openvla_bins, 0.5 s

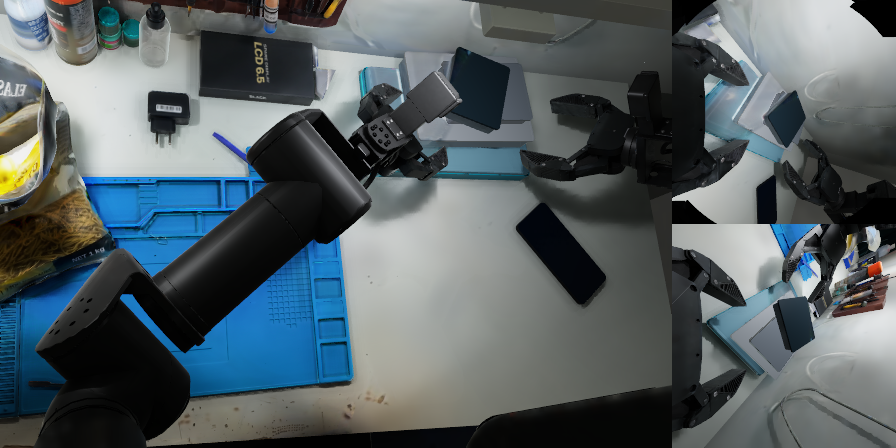R 301 -154 997, -76 -25 60, 54 -75 38, 108. L 124 -149 939, 44 -31 84, 61 79 -3, 99. Camera 863, 29 -26 -92

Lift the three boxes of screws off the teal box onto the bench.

101 121 139 128 128 127 227 143 121 153 127 128 127 205
